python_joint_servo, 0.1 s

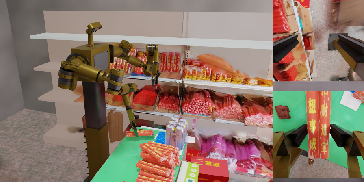R joints -14 75 -12 -86 63 70 68, 386 -162 53, 23 11 -97, 43 -90 0, 55. L joints 34 50 -63 -113 -78 135 -68, 348 476 222, -1 -2 -100, -2 -100 2, 91. Camera 932 -1680 984, -32 88 -34, 94 34 0
right.servo_j([-0.243, 1.310, -0.205, -1.507, 1.101, 1.215, 1.192])
right.gripper.move(0.055)
left.servo_j([0.597, 0.869, -1.103, -1.977, -1.358, 2.348, -1.195])
left.gripper.move(0.091)

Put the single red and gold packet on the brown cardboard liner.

right.servo_j([-0.220, 1.294, -0.207, -1.493, 1.153, 1.169, 0.995])
right.gripper.move(0.042)
